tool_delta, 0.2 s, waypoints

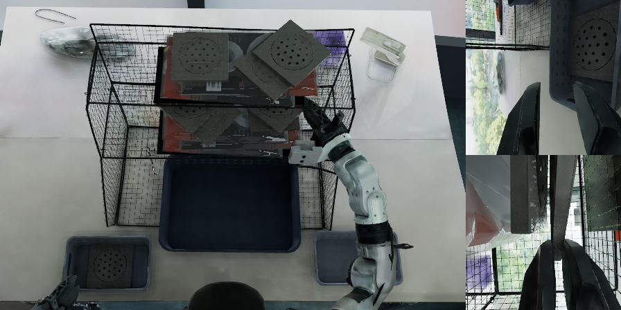R 150 841 466, -49 3 87, 6 -100 6, 9. L -320 1029 147, 37 48 79, 0 85 -52, 25. Camera 1147, 1 92 39, 100 -1 0

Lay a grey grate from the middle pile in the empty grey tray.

R502500501496500500491 L500500500500500500501
